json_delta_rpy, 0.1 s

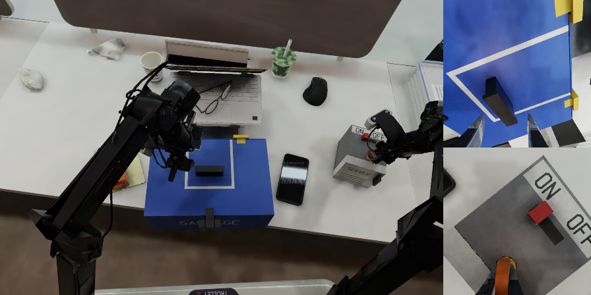R 381 -466 137, 32 18 -93, 48 -88 0, 9. L 343 37 205, 9 -29 -95, 94 -30 18, 41. Camera 4 8 850, 49 -5 -87, -4 -100 4

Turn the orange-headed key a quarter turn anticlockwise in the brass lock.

{"right": {"grip": 0.00}, "left": {"position": {"x": -1.5, "y": -5.8, "z": -1.0}, "rotation": {"roll": -0.4, "pitch": 1.4, "yaw": 2.2}, "grip": 0.47}}
